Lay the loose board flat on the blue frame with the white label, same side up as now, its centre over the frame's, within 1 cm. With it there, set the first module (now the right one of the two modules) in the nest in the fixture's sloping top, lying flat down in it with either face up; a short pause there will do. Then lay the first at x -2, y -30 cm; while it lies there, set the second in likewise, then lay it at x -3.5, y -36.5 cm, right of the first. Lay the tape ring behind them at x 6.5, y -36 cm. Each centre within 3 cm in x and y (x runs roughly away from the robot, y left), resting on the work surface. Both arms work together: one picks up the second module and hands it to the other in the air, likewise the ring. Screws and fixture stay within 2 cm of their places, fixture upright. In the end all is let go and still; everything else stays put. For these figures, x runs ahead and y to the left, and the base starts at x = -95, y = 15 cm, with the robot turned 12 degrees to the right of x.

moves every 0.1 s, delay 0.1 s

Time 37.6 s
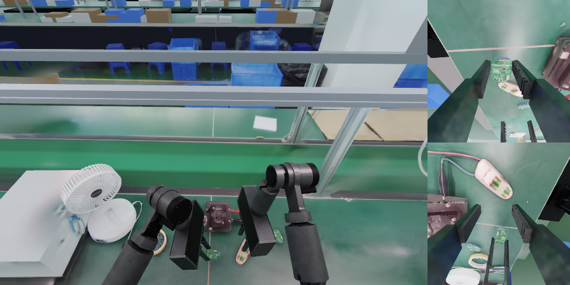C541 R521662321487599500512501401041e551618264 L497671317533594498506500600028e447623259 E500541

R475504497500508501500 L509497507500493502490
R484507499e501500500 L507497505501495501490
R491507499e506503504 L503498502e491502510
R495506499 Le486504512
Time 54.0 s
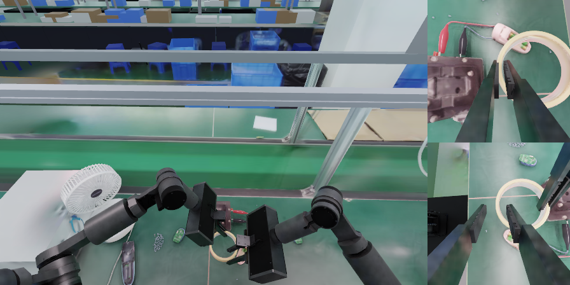C541 R511659309444582505507499600027e602630268 L511667330549587497493501400007e419615290 E500541

R497502500
hold
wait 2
R498505502
R496511503
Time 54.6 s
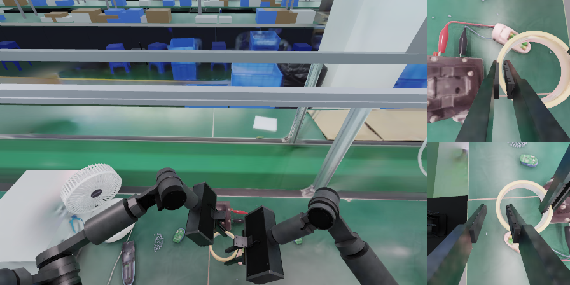C541 R510660310443582505507499600027e602630268 L511667330549587497493501400007e419615290 E500541

R496511502
R497510501
R497508501
R498506501
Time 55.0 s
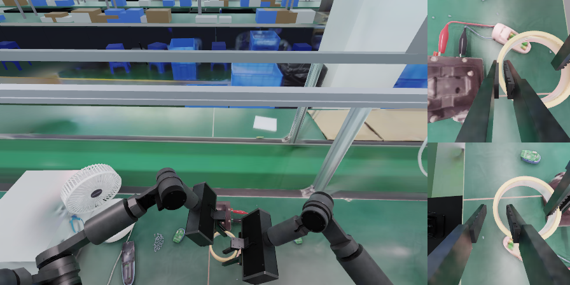C541 R508665310443582505507499600027e601631267 L511667330549587497493501400007e419615290 E500541

R498504500
R499503500
R499501500500499500473
R500500500500499500473
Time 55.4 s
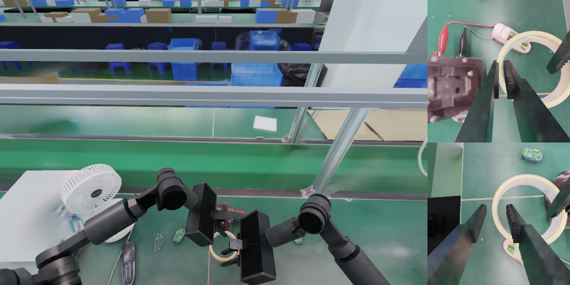C541 R508667310443582505507499600021e601631266 L511667330549587497493501400007e419615290 E500541

R500499500500500500485
R500499500500500500494
R500500500499501500494
R500500500499501500494
hold
